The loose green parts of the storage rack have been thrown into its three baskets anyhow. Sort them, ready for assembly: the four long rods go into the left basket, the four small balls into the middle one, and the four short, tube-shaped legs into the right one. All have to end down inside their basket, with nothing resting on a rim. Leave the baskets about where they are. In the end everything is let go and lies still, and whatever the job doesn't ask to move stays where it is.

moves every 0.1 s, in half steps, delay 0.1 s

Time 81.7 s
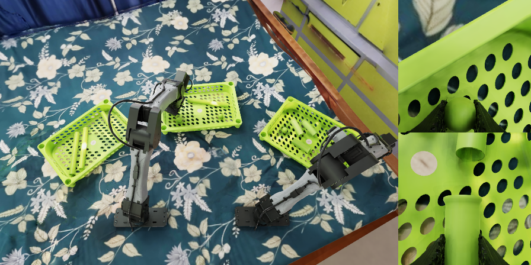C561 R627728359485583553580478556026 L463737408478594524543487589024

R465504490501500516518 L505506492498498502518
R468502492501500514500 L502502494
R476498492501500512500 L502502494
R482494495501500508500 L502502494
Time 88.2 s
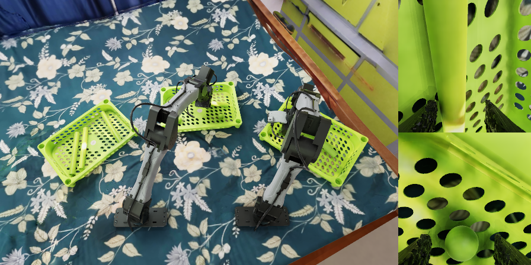C561 R586733379500600507518493598052 L506736421521591537517460590043

R496506500 L474516496495494510500
R496506500 L472516496495494510500
R496504500 L474516496495496510500
R496504500 L474516496495496510500
R496504500 L474516496495496510500
R498504500 L474516496495496510500
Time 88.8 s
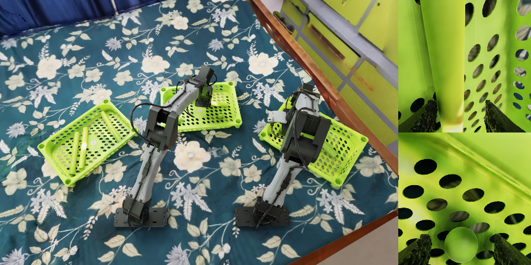C561 R586733379500600507517493598052 L506736421521591537517460590043

R498504500 L474516496495496510500
R498504500 L478514495495496510500
L482510493497496508500
L486506495498498506500
L488502497
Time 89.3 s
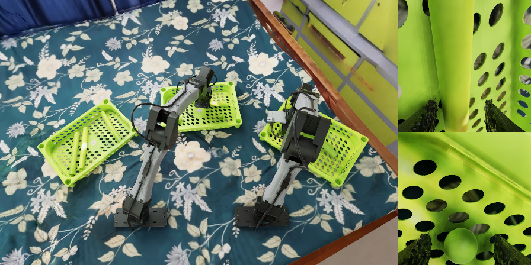C561 R586733379501600506517493598052 L505737421518591536517461590043

L490502495
L490502495
L492502497
L492502495
L492502497
L492502497
L492502497
L492502497
L492502497
L492502497
L492502497
L492492497502498500500
L494482498504498498500
R500500500500500502489 L494484496504500498496
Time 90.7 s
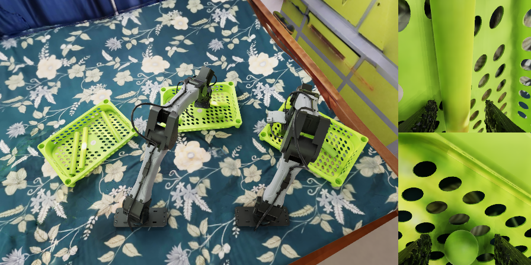C561 R585734379501600506518494598052 L504737420517592536517461591043

R500500500500500500489 L494482498
R500500500500500500493 L494482498
L496482500
L496480500
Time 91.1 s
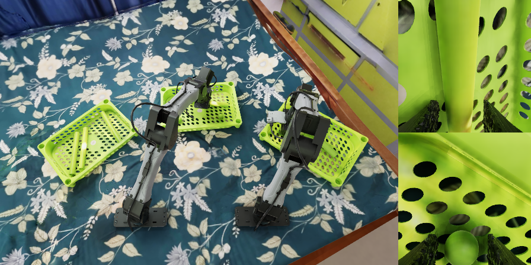C561 R585734379501600506518494598042 L504738420517592536517461591039

L496482500
R500498500500500500460 L496482500504498498461
R500498500500500500460 L496482500504498498461
R500498500500500500477 L496480500504500498480
R500498500500500500477 L496480500504500498480
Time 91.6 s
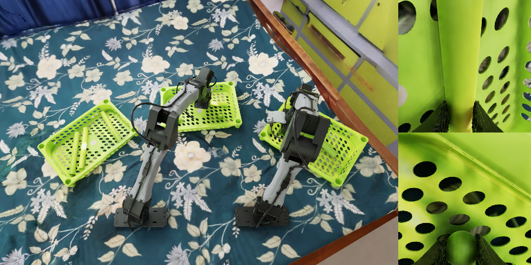C561 R585734379501600506518494598024 L504738420517592536518462591021

R500498500500500500477 L496480500504500498480
R502464502506500498490 L494442500506500498490
R502430504510500497490 L494404498508500497490
R502398504508500499490 L481356481508498497490
R502366502508500499490 L470308466510498497490
R489340507510502497490 L437292460512508505490
R472338500508506499490 L406296462513518513490
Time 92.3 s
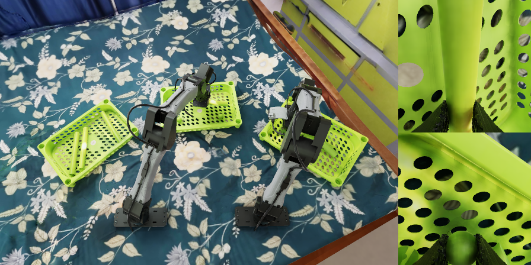C561 R586725382502600509518491598024 L502728416516593534518463591021

R438360502504518502490 L370346465510528525490
R413384510504530504490 L348400464504536536490
R395428517501548508490 L337446447497548544490
R390458525501560508490 L334474429493556548490
